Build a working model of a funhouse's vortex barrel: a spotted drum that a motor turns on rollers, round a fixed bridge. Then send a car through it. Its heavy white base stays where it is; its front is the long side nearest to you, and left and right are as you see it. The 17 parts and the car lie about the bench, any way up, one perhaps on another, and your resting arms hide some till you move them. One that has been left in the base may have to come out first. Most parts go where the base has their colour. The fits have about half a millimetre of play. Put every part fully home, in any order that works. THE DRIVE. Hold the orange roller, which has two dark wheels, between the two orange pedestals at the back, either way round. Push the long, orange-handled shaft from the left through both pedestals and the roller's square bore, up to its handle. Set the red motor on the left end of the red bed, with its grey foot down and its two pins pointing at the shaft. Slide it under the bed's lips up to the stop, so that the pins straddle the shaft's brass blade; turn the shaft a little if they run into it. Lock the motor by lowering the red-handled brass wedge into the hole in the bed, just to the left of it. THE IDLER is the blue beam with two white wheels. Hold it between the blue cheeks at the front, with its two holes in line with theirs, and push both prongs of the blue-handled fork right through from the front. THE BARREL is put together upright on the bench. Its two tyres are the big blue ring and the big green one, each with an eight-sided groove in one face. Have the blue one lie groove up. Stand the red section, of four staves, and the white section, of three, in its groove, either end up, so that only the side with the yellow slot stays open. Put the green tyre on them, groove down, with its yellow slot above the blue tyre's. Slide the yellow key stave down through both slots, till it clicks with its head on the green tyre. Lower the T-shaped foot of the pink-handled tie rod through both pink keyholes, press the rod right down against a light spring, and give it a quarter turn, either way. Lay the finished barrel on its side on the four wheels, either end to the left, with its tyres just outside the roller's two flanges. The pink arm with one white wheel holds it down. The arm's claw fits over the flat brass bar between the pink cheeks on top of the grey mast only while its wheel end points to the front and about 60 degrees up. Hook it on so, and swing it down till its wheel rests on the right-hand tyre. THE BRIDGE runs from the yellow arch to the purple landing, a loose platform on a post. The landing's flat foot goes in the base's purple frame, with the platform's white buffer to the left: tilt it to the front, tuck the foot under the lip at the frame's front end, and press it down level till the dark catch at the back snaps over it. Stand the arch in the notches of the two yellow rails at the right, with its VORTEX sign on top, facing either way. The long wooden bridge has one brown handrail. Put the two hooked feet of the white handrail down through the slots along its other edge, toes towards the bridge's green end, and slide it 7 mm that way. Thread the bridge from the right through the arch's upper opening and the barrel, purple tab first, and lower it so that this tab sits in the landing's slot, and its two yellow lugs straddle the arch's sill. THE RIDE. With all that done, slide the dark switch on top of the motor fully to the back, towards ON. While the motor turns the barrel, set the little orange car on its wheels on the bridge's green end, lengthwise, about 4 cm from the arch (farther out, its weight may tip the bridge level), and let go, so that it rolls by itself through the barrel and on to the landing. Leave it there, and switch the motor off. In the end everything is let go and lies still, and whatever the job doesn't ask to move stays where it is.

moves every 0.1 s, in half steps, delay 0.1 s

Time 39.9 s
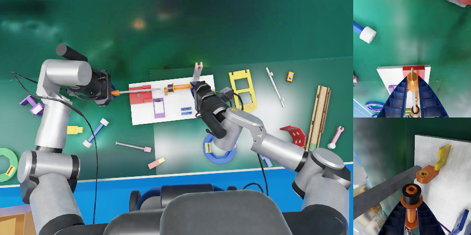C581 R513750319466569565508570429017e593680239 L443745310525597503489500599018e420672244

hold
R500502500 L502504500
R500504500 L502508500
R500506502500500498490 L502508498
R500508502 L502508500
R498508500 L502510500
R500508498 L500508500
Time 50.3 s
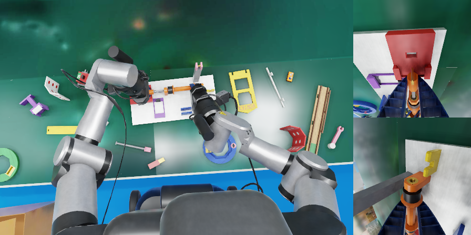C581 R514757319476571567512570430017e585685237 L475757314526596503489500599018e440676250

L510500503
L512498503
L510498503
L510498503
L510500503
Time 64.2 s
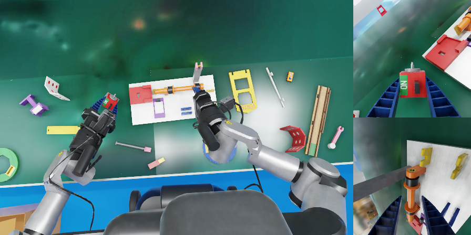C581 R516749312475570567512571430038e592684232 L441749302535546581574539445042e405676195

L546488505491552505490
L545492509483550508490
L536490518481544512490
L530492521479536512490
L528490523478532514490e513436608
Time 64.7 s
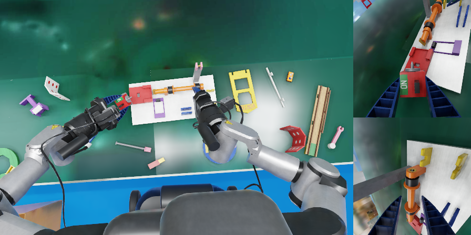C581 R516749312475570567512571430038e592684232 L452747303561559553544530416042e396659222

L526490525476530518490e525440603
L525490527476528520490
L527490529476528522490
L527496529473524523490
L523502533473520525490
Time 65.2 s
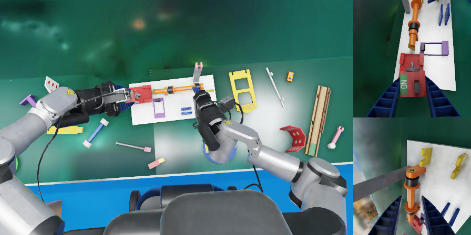C581 R516749312475570567512571430038e592684232 L458746307560577524522513403042e404647245

L517512526480516520490
L512518521486510515490
L505526509493504509490e533534512
L503526506e516538498
L502516502
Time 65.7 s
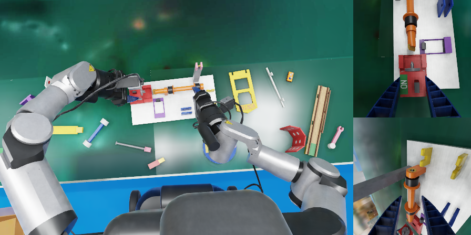C581 R516749312475570567512571430038e592684232 L461751312550586506511501401042e419648258

L502506500
hold
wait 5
L500502502498500500508
L500506502
L500510500
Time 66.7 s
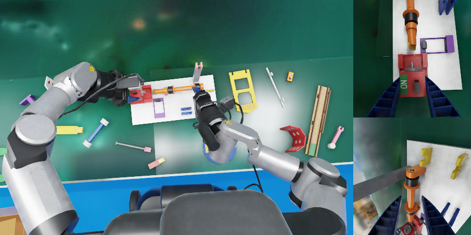C581 R516749312475570567512571430038e592684232 L461753312550586506511500401042e421651257

L500510498
L500508500
L502508500
L502508500
L502506500
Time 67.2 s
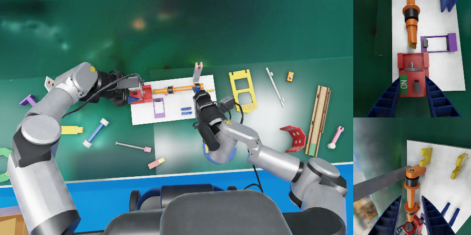C581 R516749312475570567512571430038e592684232 L461755312550586506511500401042e422653258

L506502501
L510500501
L510500501
L510500499
L510500499
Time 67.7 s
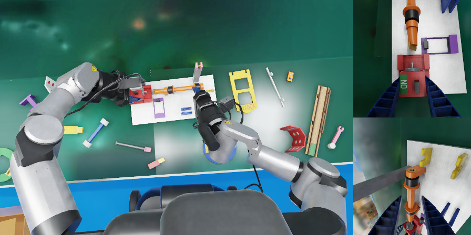C581 R516749312475570567512571430038e592684232 L463756313550586506512500401042e423654258

L510500501
L510500501
L510500501
L510500501
L512500501
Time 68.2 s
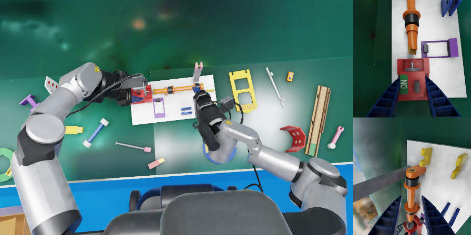C581 R516749312475570567512571430038e592684232 L465756313550586506512500401042e424654258

L516500502
L518498502
L518498502
L500500500
L500500500
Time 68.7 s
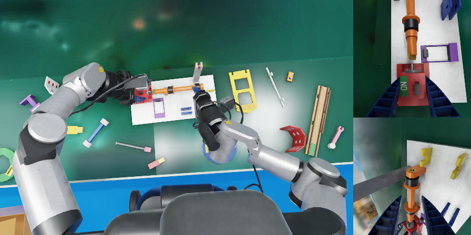C581 R516749312475570567512571430038e592684232 L467756313550586505511500401042e425653259

hold
hold
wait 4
L504500500
L506500501
L510500501
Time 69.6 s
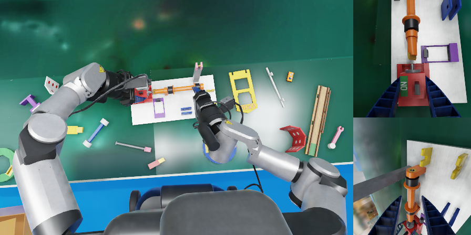C581 R516749312475570567512571430038e592684232 L468756313550586506512500401042e425653259

L510500501
L508500501
L508500501
L510500501
L510500501
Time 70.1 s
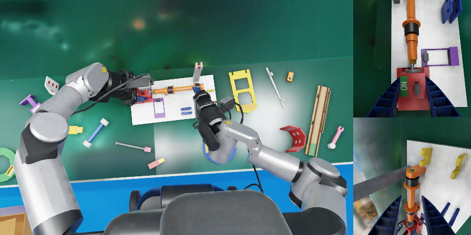C581 R516749312475570567512571430038e592684232 L470756313550586506512500401042e426653259

L508500501
L506500501e496508496
L506500501e496510496
L506500501
hold
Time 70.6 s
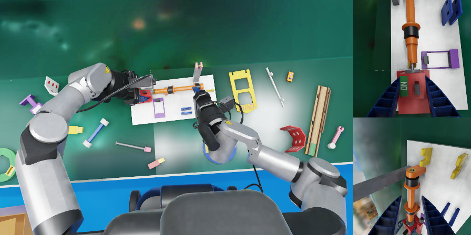C581 R516749312475570567512571430038e592684232 L471756313550587506511500401042e426654259

hold
hold
L502500500500498500522
L502500500500498500522
L498500500500500500513
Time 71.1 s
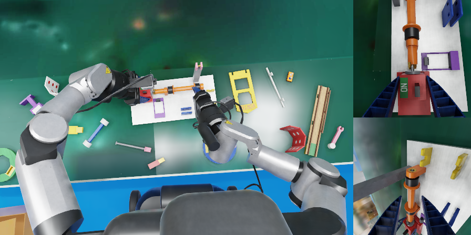C581 R516749312475570567512571430038e592684232 L472756313550586506512500401062e426654259

L496500502
L492492501
L488484499
L478472498
L474462497
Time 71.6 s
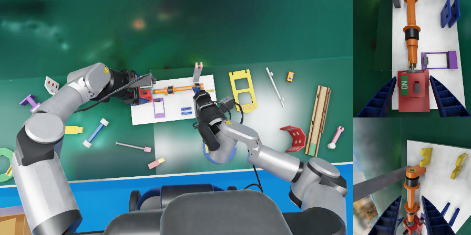C581 R516749312475570567512571430038e592684232 L471753313550586506512500401063e424652259

L474460501
L476464499
L484482498
L492496499
hold
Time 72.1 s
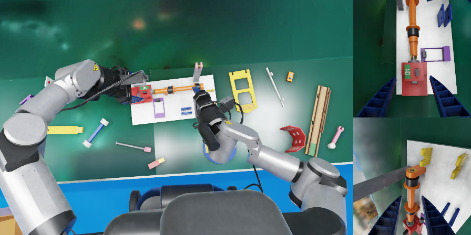C581 R516749312475570567512571430038e592684232 L466746313550586506512500401063e418646257

hold
L499488476495504491500
L499474456490508481500
L497468433487506470500
L499466415486504462500
L497474395486498456500
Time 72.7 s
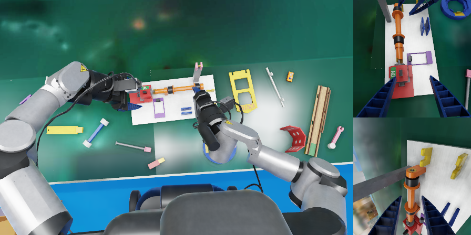C581 R516749312475570567512571430038e592684232 L466740302564577497506492400063e411647252

L496482385491492453500
L495498377494486459500e431542390
L495510379498480464500e440542379
L496522381505474472500
L492536383506468483500
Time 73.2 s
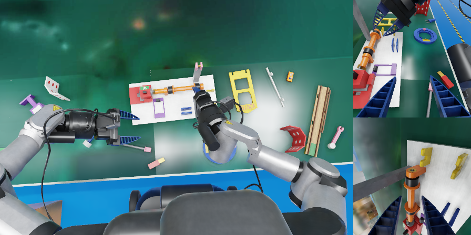C581 R516749312475570567512571430038e592684232 L466739270588547506513488402063e396656225

L494546383507468493500
L494556387508468501500
L495560399505470507500
L497562411503472510500e516526387
L499552434503480510500e522524408
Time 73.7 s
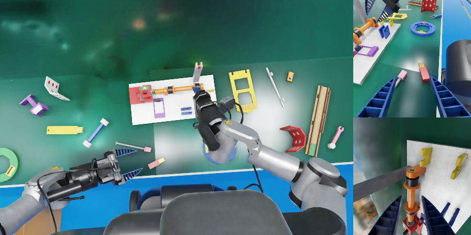C581 R516749312475570567512571430038e592684232 L465753244582547533538497408063e392661198

L497546449501486510500
L496524477501492506500
L499508492
hold
hold
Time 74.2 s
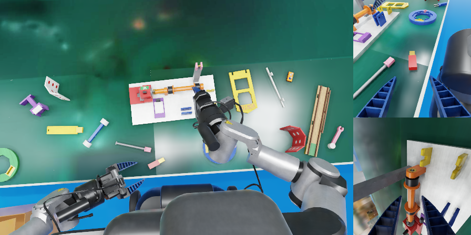C581 R516749312475570567512571430038e592684232 L465758238578549538544500410063e396665187

hold
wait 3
L513508507503498494490
L527514513505496488490
L538518518505496486487
L540520522505496488492
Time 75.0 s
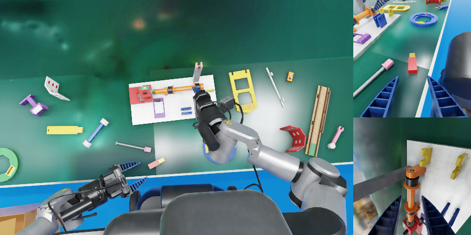C581 R516749312475570567512571430038e592684232 L469761239580545541546500411053e399669186

L538516520505498492500
L533512515
L521508510
L515506506
L508504501500502500483
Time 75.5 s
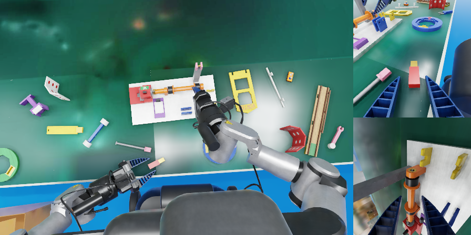C581 R516749312475570567512571430038e592684232 L476765244581540543547500412047e405677188

L504502500500502500483
L502500500500500500461
L502498498500500500469
L502500498500500500481
L502500498500502500481
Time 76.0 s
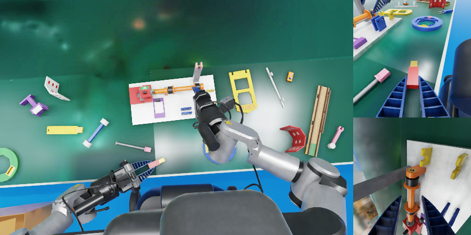C581 R516749312475570567512571430038e592684232 L477765244581540543547500412020e405677188

L502500500500502498481
L500498500
hold
hold
hold
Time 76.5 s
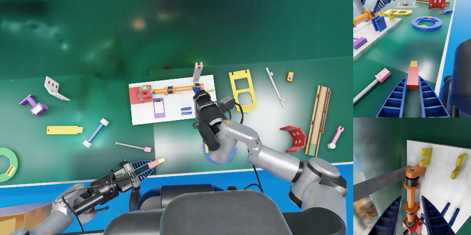C581 R516749312475570567512571430038e592684232 L477765244581540543547500412020e404676188

L502486500
L500472502500500502490
L490456515501496508490
L485444533503492512490
L474436558504490521490
L466436575505486527490
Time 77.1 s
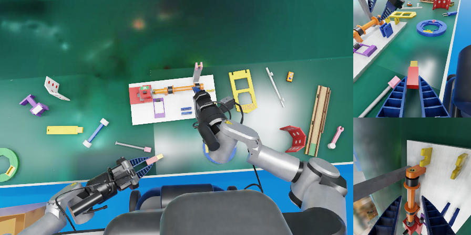C581 R516749312475570567512571430038e592684232 L474754250574548547551506414020e398668189

L458444590507486533490
L458454594502486538490
L460456598500490542490
L466458593498492542490
L473464588494496540490
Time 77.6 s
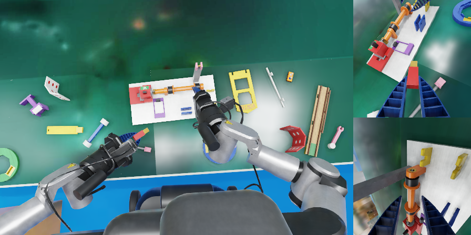C581 R516749312475570567512571430038e592684232 L462743274546570555556525421020e391655203

L481468582490500537490e502452631
L486470579488502539490e516456630
L486470579486504541490
L498470578480508540490
L502470579478512542490
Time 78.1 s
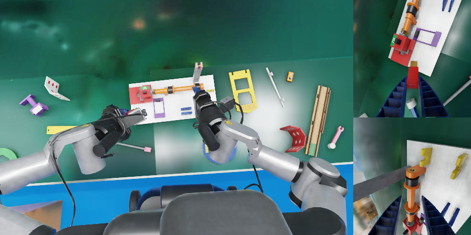C581 R516749312475570567512571430038e592684232 L456738292516590540544530415020e397647233

L512472576474516541490
L517476570470516539490
L520482560468516537490
L519490552468516535490
L518510538473516529490
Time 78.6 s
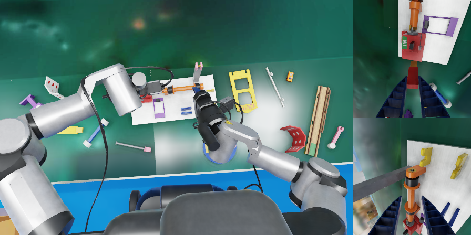C581 R516749312475570567512571430038e592684232 L459734307489598515522517404020e418645257

L515524530475514524490
L508540515482508516490
L507546509491502509490
L500544502495502506490
L500538498
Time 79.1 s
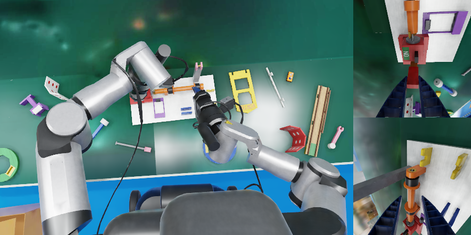C581 R516749312475570567512571430038e592684232 L461742312474597501512504401020e441650265

L498520498
L498506498
hold
hold
L500504502
L500508502
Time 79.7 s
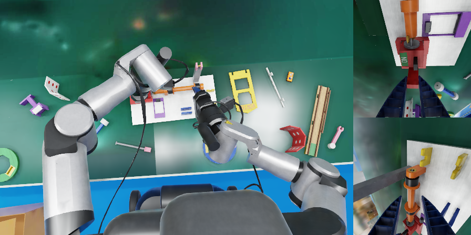C581 R516749312475570567512571430038e592684232 L461746312473596500511503401020e444652265

L500510500
L500512498
L500512498
L500512498
L500510500
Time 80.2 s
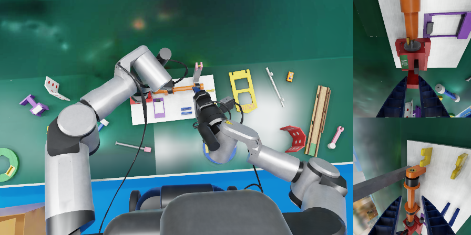C581 R516749312475570567512571430038e592684232 L461748312473596500511504401020e445654265

L500510500
L500512500
L500512498
L500510498
L500510500
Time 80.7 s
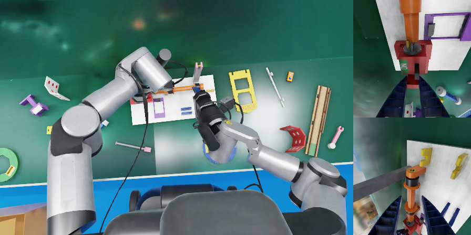C581 R516749312475570567512571430038e592684232 L461750312473596500511504401020e447655264

L500508500
L498508500
L498508500
L498508500
L498508500
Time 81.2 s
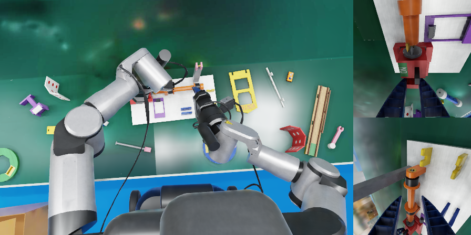C581 R516749312475570567512571430038e592684232 L461752312474596500511503401020e448656264

L498508500
L500500500
hold
hold
hold
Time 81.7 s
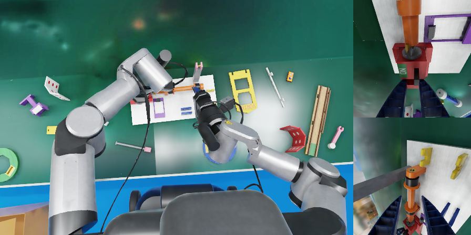C581 R516749312475570567512571430038e592684232 L461752312473596500511503401020e448656264

hold
L500500500500500500522
L500500500500500500522
L500500500500500500517
L498502500
L502492500
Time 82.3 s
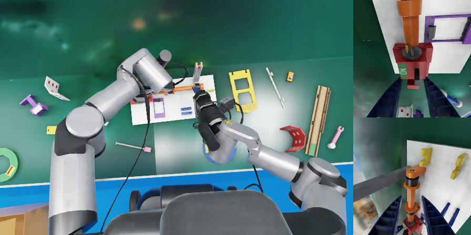C581 R516749312475570567512571430038e592684232 L461753312473596500511503401040e448656264

L504484498
L508466501
L514454501
L516454504
L514458501
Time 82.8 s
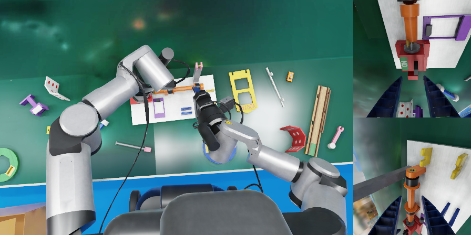C581 R516749312475570567512571430038e592684232 L463745312473596500511503401040e446653265

L508476501
L504490502
hold
hold
R523492490497494490506 L493494491502512500505
R544484483494488479506 L482490482504524502505
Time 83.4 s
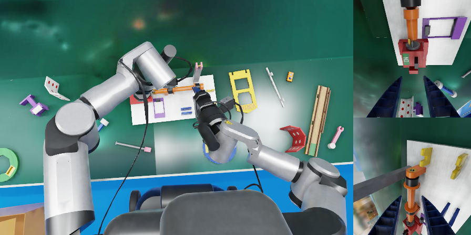C581 R517750310476572565515569429041e594682233 L464741312473596502508504400042e442650265

R565478475495482471510 L467492470505536507507
R576478466494476465507 L464492464505544507505
R591484455490470461510 L458494459507548507507
R594484450488466461507 L454496457509552507505
R594490444486464460500 L455500453507554507500
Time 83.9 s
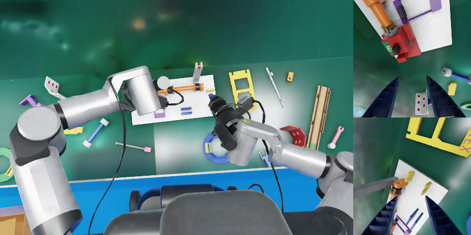C581 R539746299487583554551552432056e608669236 L454739304472594521467511406053e424645260

R591494441486462464500 L455500453507554507500
R587498437485458468500 L455504451507554507500
R586500433483456470500 L453506451507554507500e427486444
R580502430483456474500 L453508451507554507500e430484438
R576502430484454476500 L453510449507552507500
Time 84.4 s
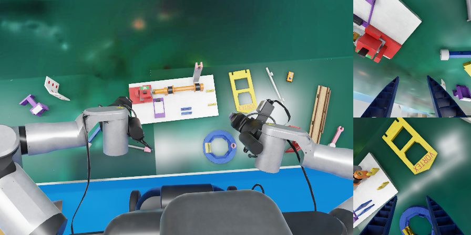C581 R561746282495593537586523454056e621651236 L443739294483589541425515436053e405640248

R572504427484454478500 L451514449507552509500
R568506425482452482500 L451516449507552509500
R564506424482450484500 L451518447505552509500
R562506426483452486500 L451518447505552507500
R556510425483452488500 L451520451507550507500
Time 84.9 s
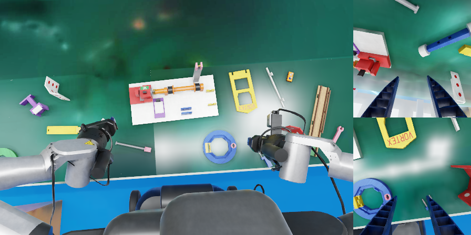C581 R578748262497598520600503497056e627637231 L433742283502585553402513483053e392634231

R554512425483450490500 L451522453507546509500
R548514429485454492500 L456522457505542509500
R545516432485458494500 L460520462505538507500
R536518445486466497500 L465518468504532504500
R530518459490474497500 L469516473504528504500
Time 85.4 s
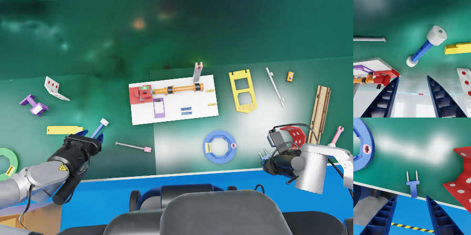C581 R589752245498600506592500539056e630630227 L424746273519582554403508522053e386631218

R516510478496486498500 L472514479506526505500
R507504491 L472516477503524506500
L478514480504522504500
L480514484504520502500e496510477
L480514484504520504500e498510484
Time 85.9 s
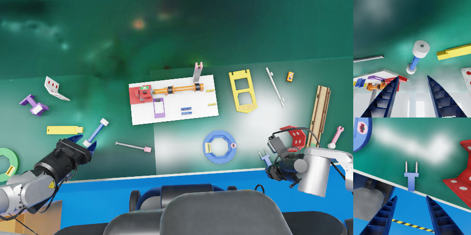C581 R591753242499600504590499544056e630630227 L419749268528580553409505542053e385632213

L480514482504520504500
L482518480504524504500
L478522478506528505500
L487512489504516502500
L496504498
